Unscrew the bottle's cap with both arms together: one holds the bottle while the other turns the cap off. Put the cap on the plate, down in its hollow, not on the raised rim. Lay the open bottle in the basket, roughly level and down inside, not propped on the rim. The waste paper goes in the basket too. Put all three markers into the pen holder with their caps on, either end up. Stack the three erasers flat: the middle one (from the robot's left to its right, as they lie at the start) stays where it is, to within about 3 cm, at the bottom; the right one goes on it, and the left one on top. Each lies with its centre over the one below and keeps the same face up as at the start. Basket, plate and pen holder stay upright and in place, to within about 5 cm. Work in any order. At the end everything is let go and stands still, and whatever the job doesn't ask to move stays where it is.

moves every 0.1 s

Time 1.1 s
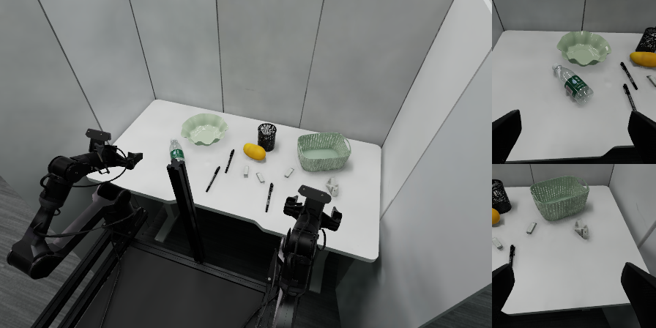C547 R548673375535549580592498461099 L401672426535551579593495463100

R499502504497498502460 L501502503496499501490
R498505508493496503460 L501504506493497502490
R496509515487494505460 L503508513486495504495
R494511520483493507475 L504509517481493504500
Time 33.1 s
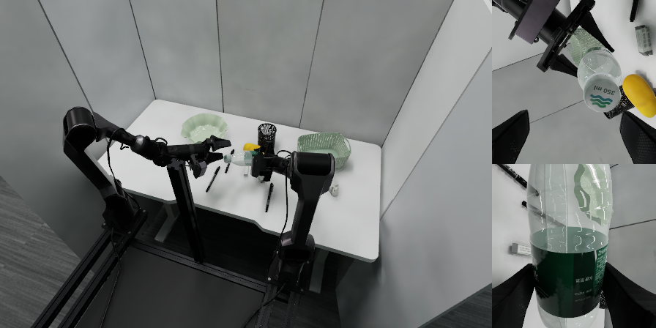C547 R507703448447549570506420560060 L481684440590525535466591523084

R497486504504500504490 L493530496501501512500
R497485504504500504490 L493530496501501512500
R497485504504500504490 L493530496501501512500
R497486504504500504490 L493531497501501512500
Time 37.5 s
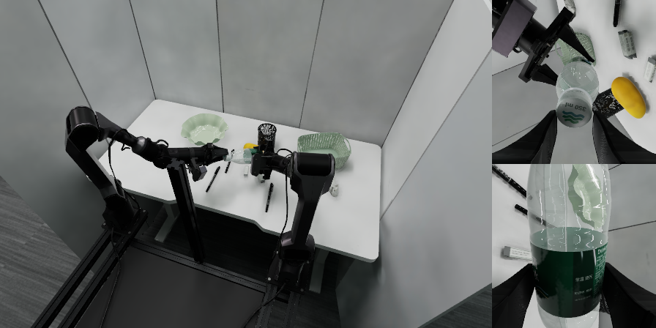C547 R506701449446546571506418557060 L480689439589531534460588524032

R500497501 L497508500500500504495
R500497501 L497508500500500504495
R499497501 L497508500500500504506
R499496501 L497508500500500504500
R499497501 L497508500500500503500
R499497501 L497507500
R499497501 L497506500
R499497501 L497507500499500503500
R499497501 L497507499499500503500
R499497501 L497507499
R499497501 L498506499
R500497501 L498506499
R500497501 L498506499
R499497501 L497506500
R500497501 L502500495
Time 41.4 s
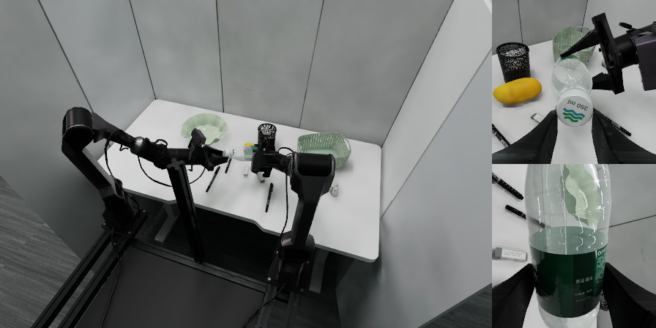C547 R507699451447543573510418557060 L480688436587536534543477413031

R498505496 L500495497440478474500
R498505495 L499496499440478474500
R498505495 L498496500440477475500
R498505495 L498497500439477475500
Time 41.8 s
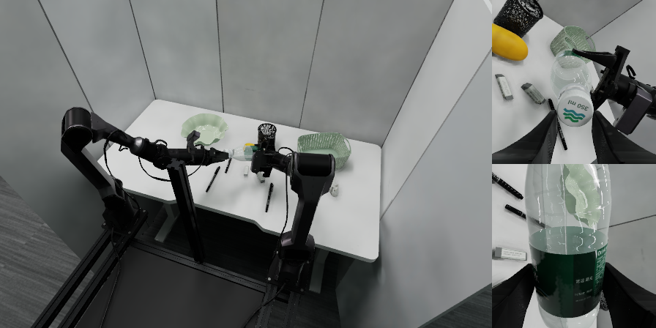C547 R507699451447544573510418557060 L481687435588534533545420461031

R498505495 L497498500439477476500
R498505495 L497500501438477476500
R497504495 L497500501438477476500
R497504495 L494500499458484484500
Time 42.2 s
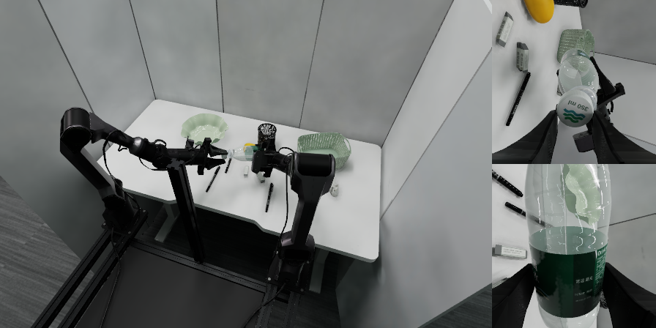C547 R507699451448544573510418557060 L480687435588534533526407525031

R496504495 L492497498479492491500
R496504495 L491494498493497496500
R497505495 L492489498499499496500
R499507496498499498490 L494487498501500496500
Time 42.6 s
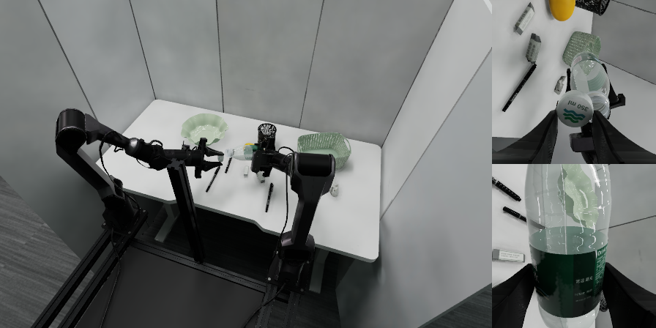C547 R507698451446542573511418556060 L477688434587537533520413545031

R499508496498499497490 L494487498501500496500
R500508496498499497490 L496488499501500496500
R500508496498499497490 L498490499502500496500
R501508496498499497490 L500491500502500496500
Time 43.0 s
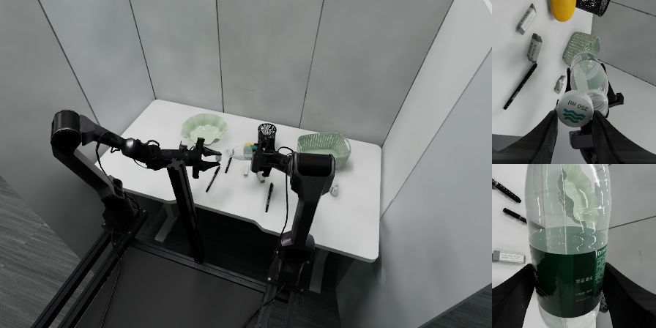C547 R506698451446542573511418556060 L475688433587537533519413546031

R501508496498499497490 L501490500502500496500
R501508496498499497490 L501488501502500496500
R501508496498499497490 L502488501502500496500
R501508496499499497490 L502489501502500496500
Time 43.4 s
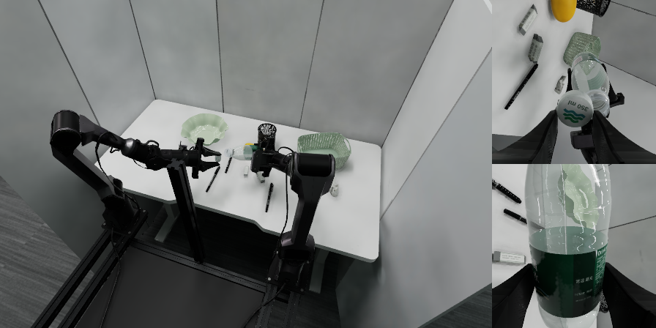C547 R506698451446542573512418556060 L475688433587537533520413545031

R501508496499499496490 L502489501502500496500
R501508496499499496490 L502489501502500496500
R501508496499499497490 L502489501503500496500
R501508496498499497490 L502489502502500496500
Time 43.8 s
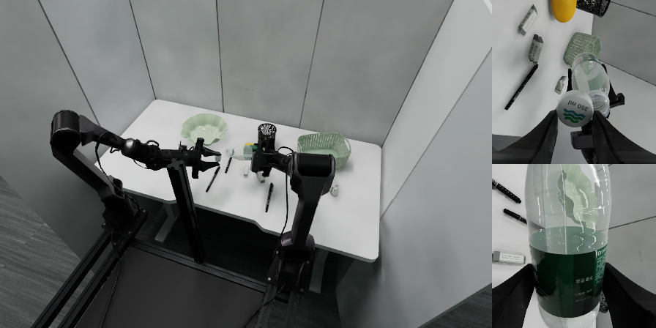C547 R506698451446542573511418556060 L475688433587537534520413545031

R501509496498499497490 L502489501502500496500
R501509496498499497490 L502489501502500496500
R501508496498499496490 L502489501502500496500
R501508496498499497490 L502489501502500496500
R501509496498499497490 L502489501502500496500
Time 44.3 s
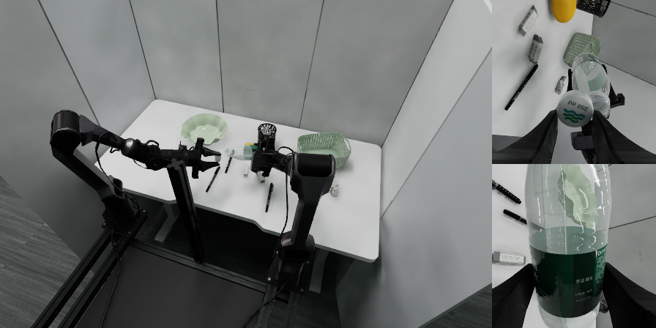C547 R506697451445542573512418556060 L475688434587537534520413545031

R501509497499499496490 L502489501502500496500
R501509497499499496490 L502489501502500496500
R501509496499499496490 L502489501502500496500
R501509497498499497490 L502490501502500496500
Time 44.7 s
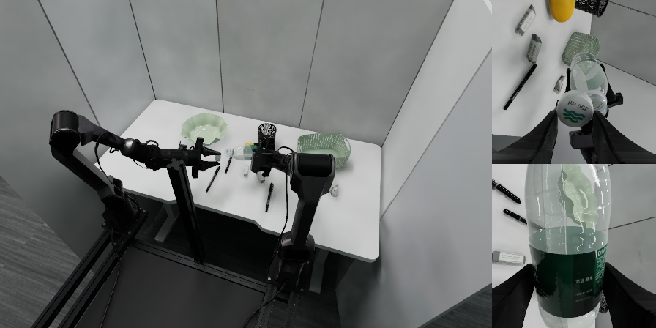C547 R506697451445542573511418556060 L474687434587536534519413545031

R501509496498499497490 L502492501502500497500
R501509496498499497490 L502494501
R501509497498499497490 L502495500
R501509497498499497490 L502495500
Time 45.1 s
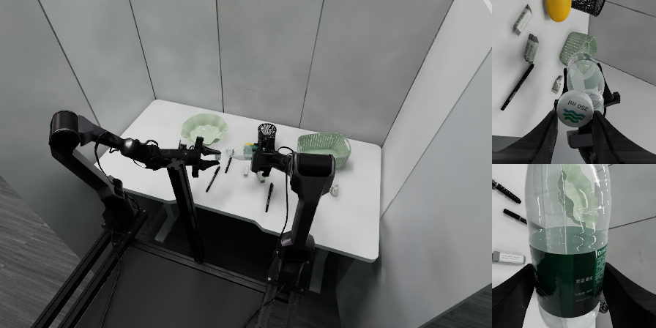C547 R506697451445542573511418556060 L475687434587535534518412544031

R501509496498499497490 L502496500
R501509497498499497490 L502496499
R501509497498499497490 L502495499
R507509499498503495490 L502496499
R512508501497507493490 L502496499
R523508506495513491490 L500499508502499501500
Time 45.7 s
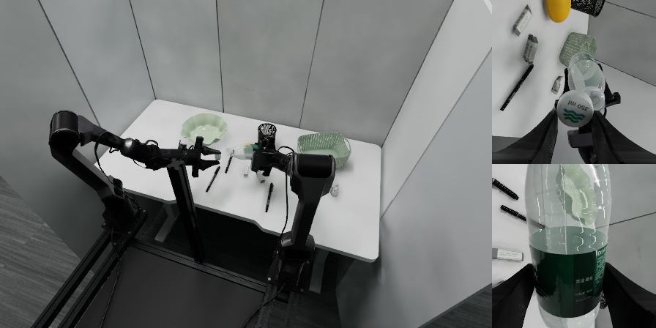C547 R507697451448543574512418556060 L474687434587535535518412544031

R532508509493518489490 L497502517503497505500
R535508510492520489490 L493506529504495510500
R535506510492520490490 L490510537505494514500
R530506508493516492490 L490512535505494515500
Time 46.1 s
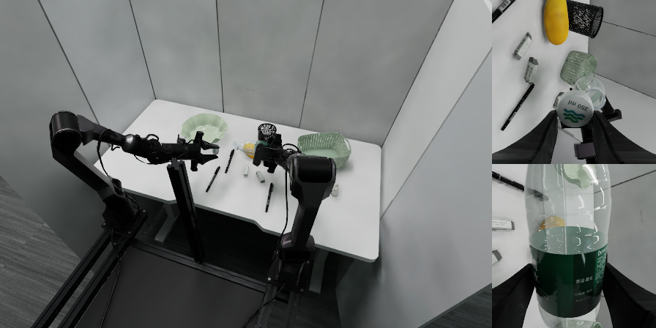C547 R517697455470551580519420558060 L472688443581541542523412542031

R528506507492515493490 L490514535504495516500
R528506507492515493490 L489515538503495517500
R527505506492515493490 L488514537502495516500
R527505505491515494490 L488514538501496517500
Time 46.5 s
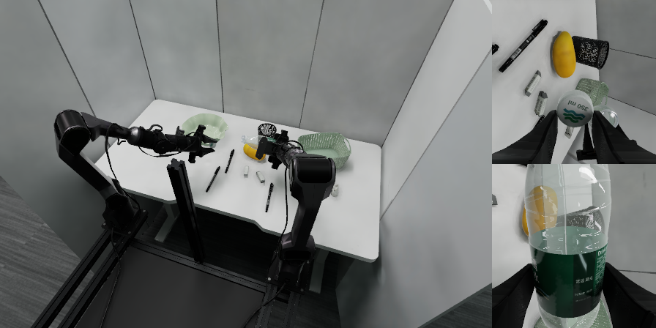C547 R525697459486557581526423558060 L468691455570553548535416542031

R527506505490514495490 L488515539501497518500
R526506505490514495490 L487515539500497518500
R525508504489513496490 L486516540499497517500
R525510503489514497490 L486516541498498517500
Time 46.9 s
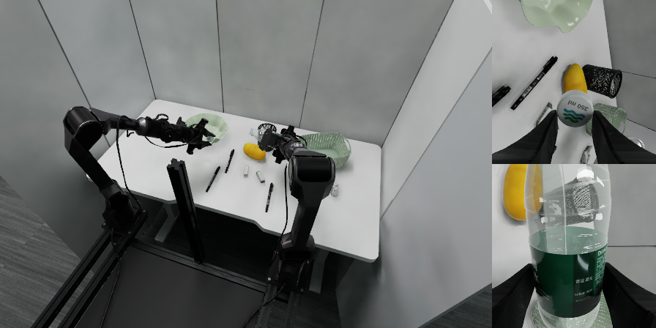C547 R533695462499563578536428559060 L464695468557565551548424544031

R525510503489514497490 L486516542498499518500
R520510501491510496490 L490512528498500512500
R520509501491509496490 L490512528497500511500
R521509502490511498490 L488513532496500512500
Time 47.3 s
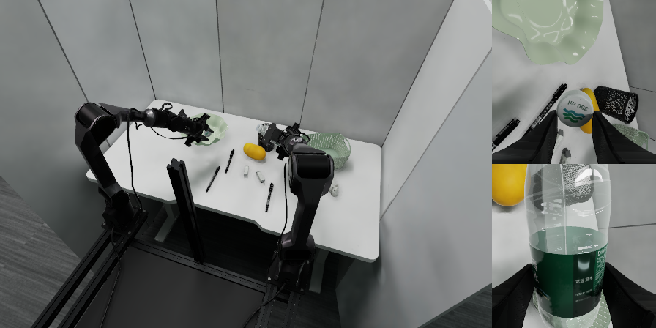C547 R538695464508567574544431558060 L460699479546574550559433545031

R524509503489513498490 L487514539495500514500
R519509500490509498490 L489511529496500511500
R520509499490509498490 L489512529496500510500
R523509500489510499490 L487513533496501511500
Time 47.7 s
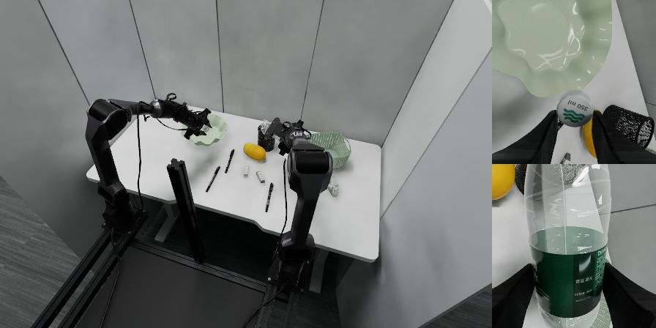C547 R542695467514571569552435556060 L458702488538580547565441548031

R526508501488512500490 L486514539496502513500
R522509499489509499490 L487512529496501510500
R522509498489509500490 L488513528496502510500
R523509499489510501490 L487516532495503510500
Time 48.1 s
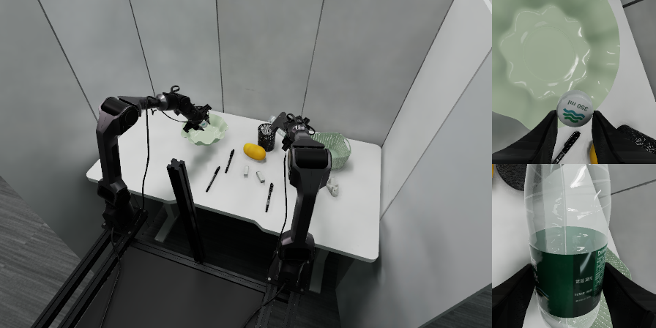C547 R548695469519577561562442553060 L454706500529586542572451550031

R526508500488512502490 L486518537495504511500
R529507500487514504490 L486527533492503512500
R531507501486515506490 L488535526490502511500
R526508498488511504490 L490531516491502509500
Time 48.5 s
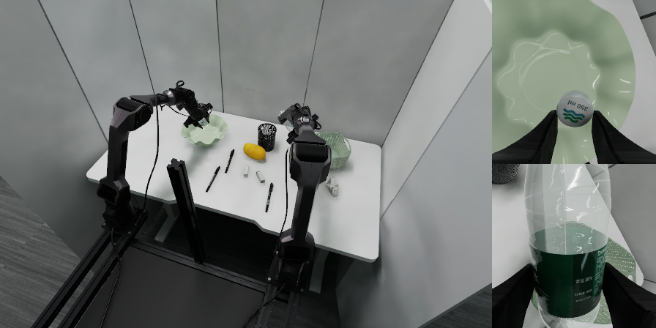C547 R555694473522583551575452545060 L451714511521592534578463551031

R527508498488512506490 L492533507490502508500
R530508500487513508490 L494536504490501508500
R536506502486515511490 L495540502489500507500
R538506502487515514490 L495543500489500507500
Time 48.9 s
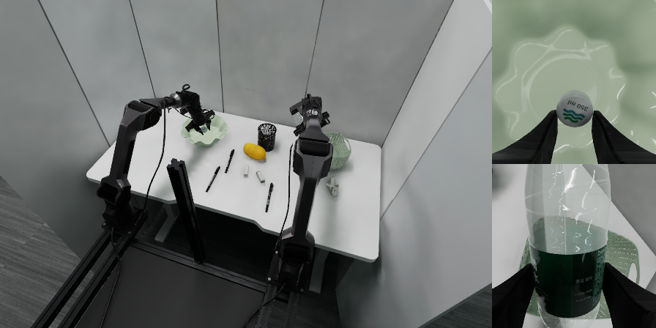C547 R565694477520589542588465533060 L451726512515596523581475553031

R526507496493530519490 L495529500493500506500
R513509491499545523490 L495515500496500504500
R505509489503558525490 L496504501
R501508491505562526490 L496500502
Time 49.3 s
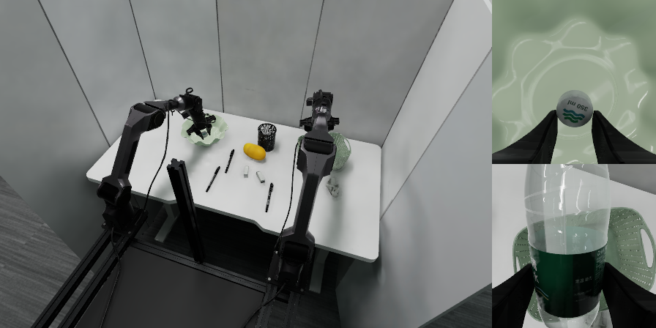C547 R570694478516592537598490482060 L450731512513598518581480554031

R501507491506563526490 L496501502
R501507491506563526490 L495501502
R501507491506563526490 L496501502
R501507491506564526490 L496502501
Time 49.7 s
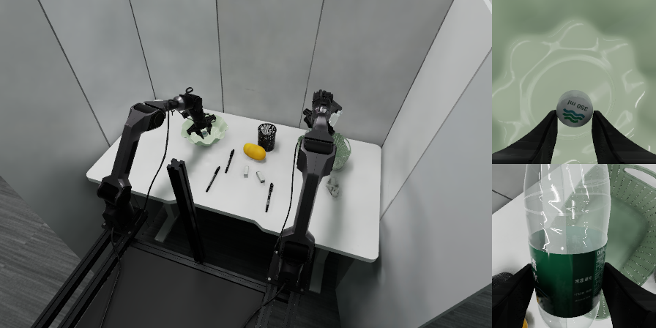C547 R570694478515592537557522421060 L451731512513597518581479554031

R501507491506564526490 L496502501
R502507491506563525490 L495503501
R501516491500541516490 L495503501
R501524492494520508490 L495503501
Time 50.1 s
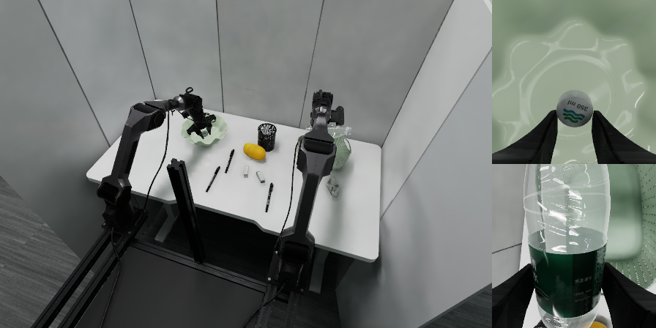C547 R570695478514592536491538408060 L451731512513597518581479554031

R501538492489504502490 L495503500
R502548492486499501490 L495503500
R501540491487497500490 L495503500
R502539491488497500490 L495503500
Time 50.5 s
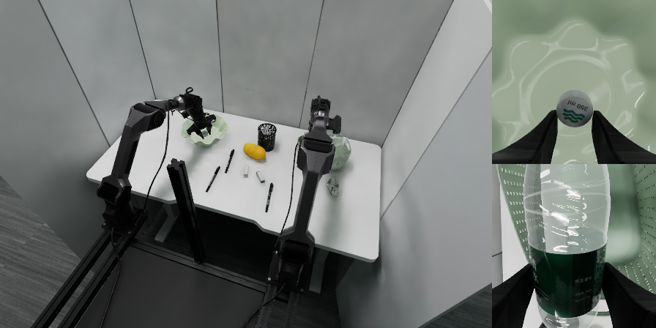C547 R570707478512595529487530406060 L450731512513597518581479554031

R502537491488497500490 L495503500
R503528491490497499490 L496503500
R503528490490497499490 L497502500
R503527490490497499490 L497502500
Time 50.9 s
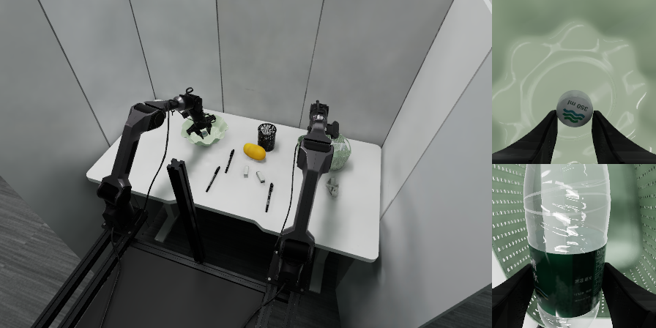C547 R570715478510597524486525404060 L450731512512598518582480554031

R503527490490497499490 L497501501
R502521489491496499490 L498501501
R502518489491496499490 L498501501
R503516489492496498490 L498500501
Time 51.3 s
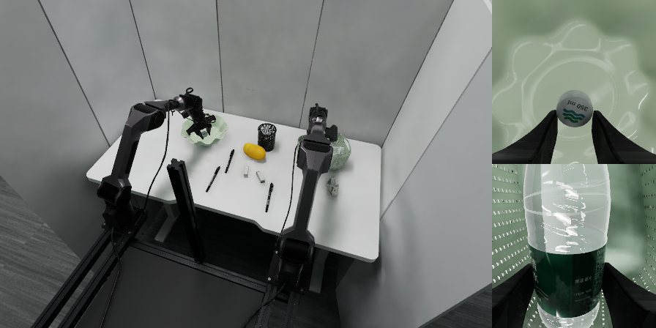C547 R570720479509597521486522404060 L450732512512598518582480554031

R503516489492496498490 L498500501
R503517488492496498490 L498501501
R503517488492496498490 L498500501
R503516488492496498490 L498500501
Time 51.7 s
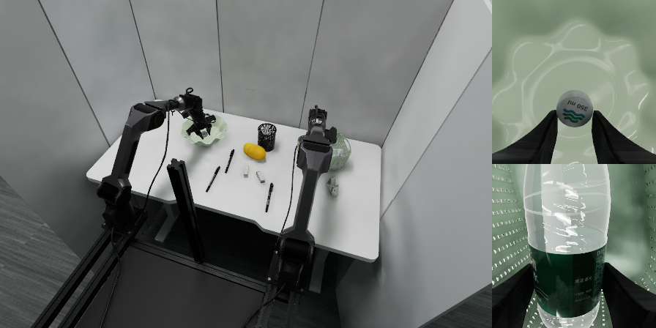C547 R570723479509598520486521403060 L450732512512598518582480554031

R503516488492496499490 L498500501
R503513488492496498490 L498500501
R503510489492496498490 L498500501
R503507489493496498490 L498500501
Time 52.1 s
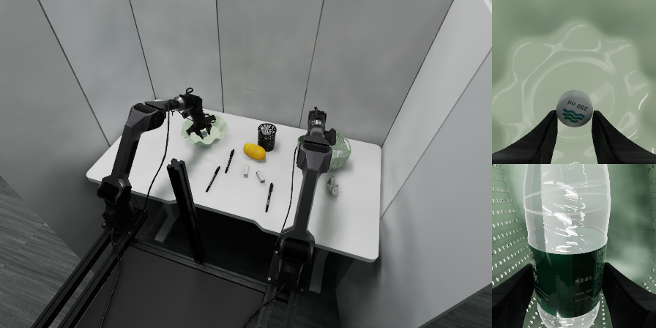C547 R570725479509598519486520403060 L450732512512598518582480554031

R503506487493496498490 L499500501
R503507486492496498490 L499500501
R503507486492496498490
R503507486492496498490
R502507486492496498490
R502507486492496498490
R503507485492496498490
R503507485492496498490
R503507485492496498490
R503507486492496498490
R502507486492496498490
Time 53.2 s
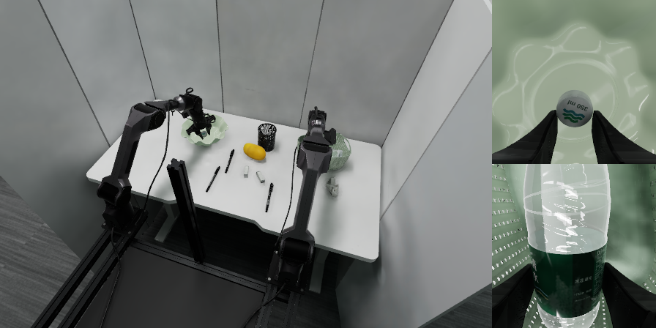C547 R570725479509598519486520403060 L450732512511598518582480554031

R502507487493497498490
R503506489494497498490
R503506489494497498490
R503506489494497498490
R503506489494497498490
R503506489494497498490
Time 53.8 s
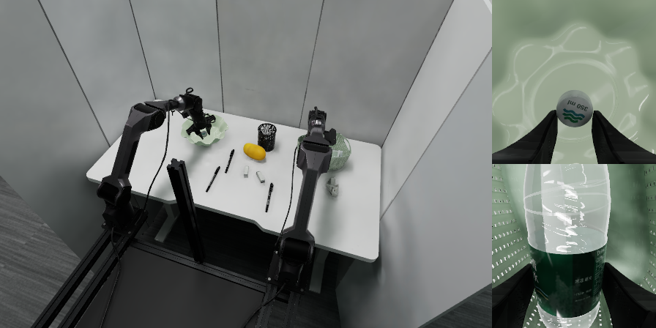C547 R570726478509598517488518402060 L450732512511598518582480554031

R502505491495498499490
R501504494497499500490
R500503496
R500502498
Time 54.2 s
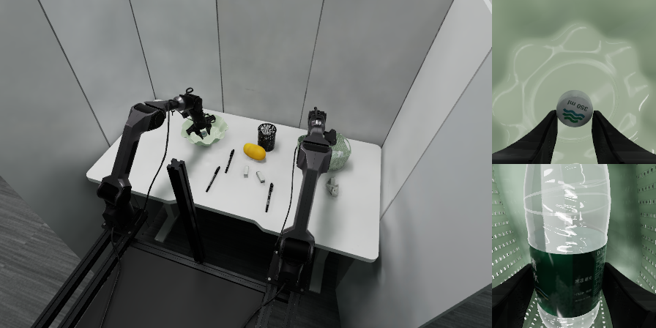C547 R570726477510598515489516402060 L450732512511598518582480554031

R500502498
R500502498
R500502498499500500514 L500500500500500500514
R500502498499500500512 L500500500500500500509
R500502498499500500507
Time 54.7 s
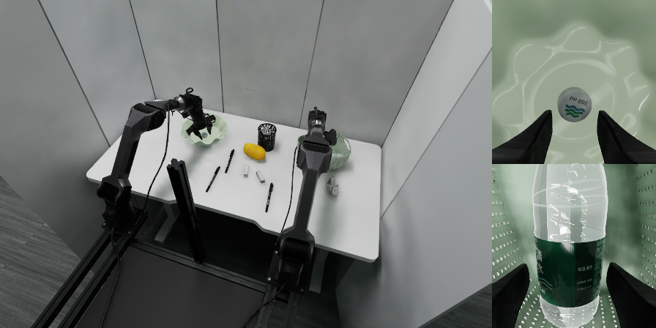C547 R570726477510598515489516402071 L450732512511598518582480554041

R499503498
R499504498
R499503498
R499503498 L502489498
R499503498 L505478495
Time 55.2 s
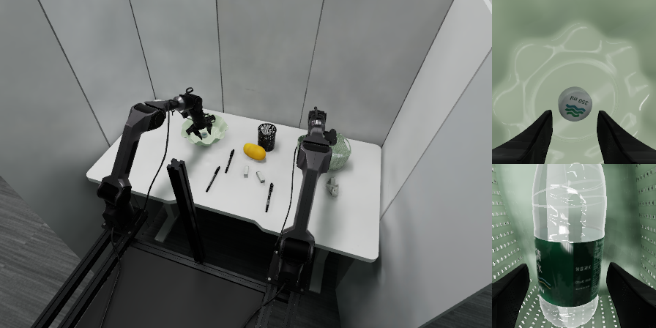C547 R570726477510598515489516402071 L449731512511598517582481554041

R499497497 L510466491500501500500
R499491497500500500500 L515457489501503500500
R499486497501500500500 L519453486501505500500
R499489497 L516466488501504500500
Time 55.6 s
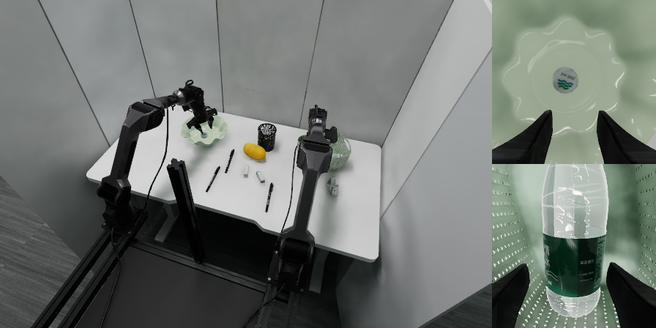C547 R571722477511598517490518402071 L453719509511598517583482553041

R499481495501500500500 L519478485500509501500
R498472493502500499500 L523486480500514502500
R498470493503500499500 L525489479500516502500
R498466494504500499500 L526493478500518502500
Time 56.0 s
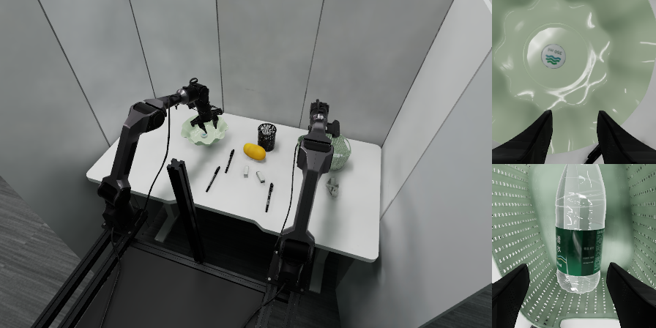C547 R571712477512597522490523403071 L459716504511598515589484542041

R498465494504500499500 L526496479501519502500
R498469494503500499500 L523498482501518502500
R498482494498478493500 L526501479501520502500
R498495496492456487500 L529503476501523503500
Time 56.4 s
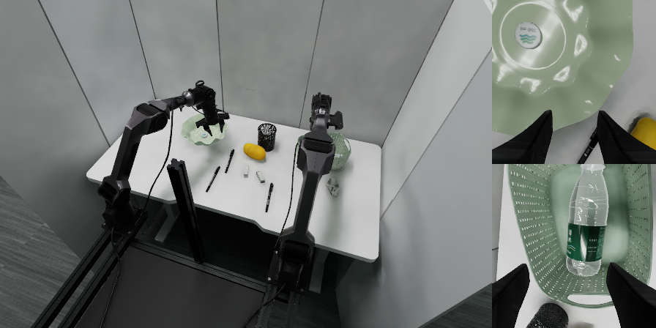C547 R571701476514595527502527404071 L466716498511598513596486524041

R498503497489439482500 L533505473501526503500
R498505497488433480500 L534508471500527504500
R501507492490451486500 L534514472500526504500
R503509487492469492500 L532519473499525505500
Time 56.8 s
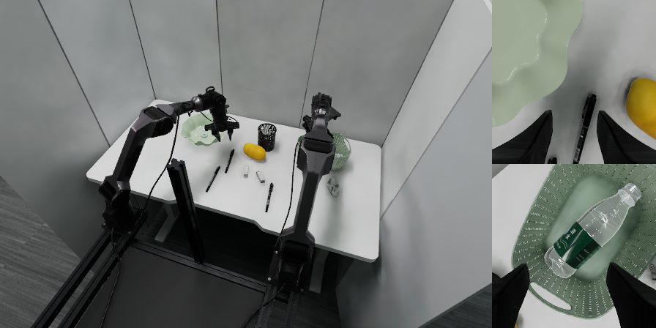C547 R570702474513596525564511424071 L477719490511599510599489497041

R503507489495487497500 L523516481499518503500
R507508483495489498500 L514523486498512504500
R511510476494486498500 L509531491497508504500
R510510478494487499500 L507530493497506504500
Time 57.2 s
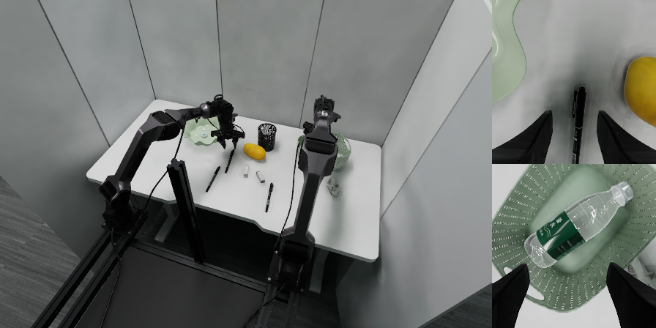C547 R572704468513597520576504435071 L481727486508600506599494484041

R511512475494485499500 L506519494498505503500
R511513470494483499500 L505506496499503501500
R513515464493480499500 L504499497
R515515462493479500500 L504498497
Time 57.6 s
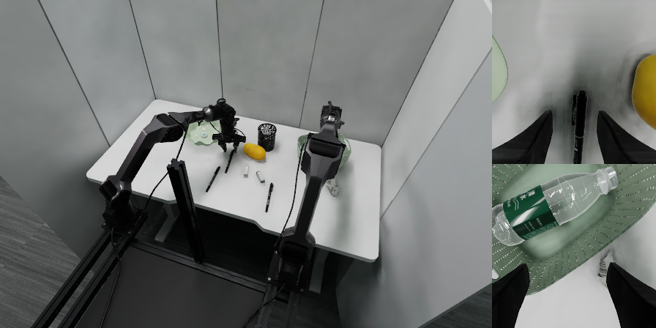C547 R577707457511598514587497451071 L481731486506600505598495483041

R510511475496485501500 L504499497
R509511475496485501500 L503499497
R510513472496484501500 L503499496
R508511476497487501500 L503500496
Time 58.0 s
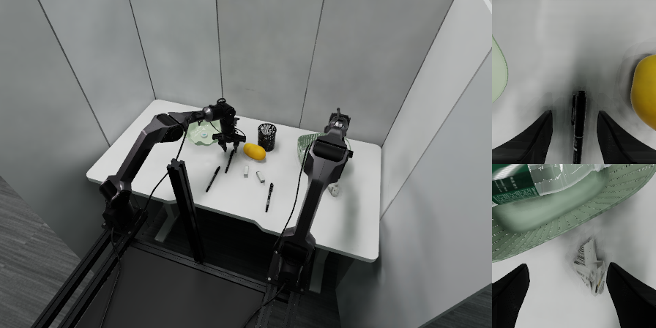C547 R581710447509599510595495469071 L481731486506600505598495483041

R509516477497488501500 L503500496
R508520479498489501500 L503500496
R508522479498489501500 L503500496
R505517485499492502500 L503500496
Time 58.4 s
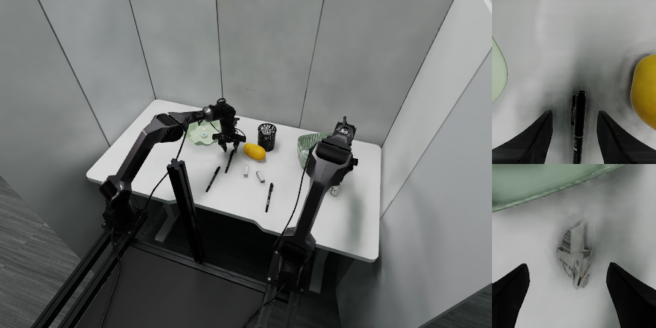C547 R584715440507599508598494482071 L482731486506600505598495482041

R502516492500496502500 L503500497
R500516497 L502500497
R499517499501500501500 L501500498
R499517499 L501500498
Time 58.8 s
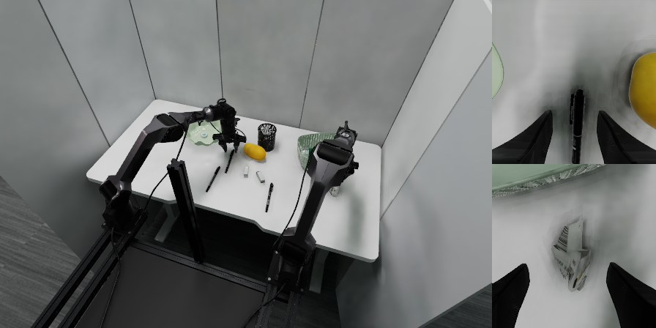C547 R584718439507599509599494485071 L482731486506600505598495482041

R499517498 L501500498
R499517498499500502500 L501500498
R499517497 L501500498
R499517497 L501500498
